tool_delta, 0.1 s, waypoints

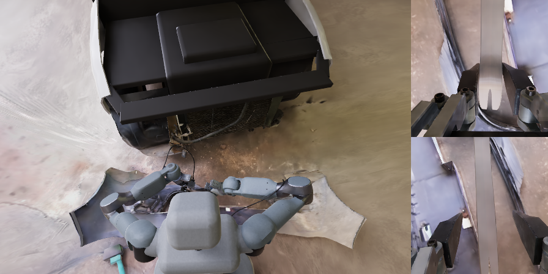R -18 1390 420, -46 88 13, 26 -1 97, 53. L -138 1420 451, 27 96 -7, -24 0 -97, 23. Camera 1652, -2 85 53, 100 2 0

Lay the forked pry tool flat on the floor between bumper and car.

R499499511500500500495 L500500500500500500477
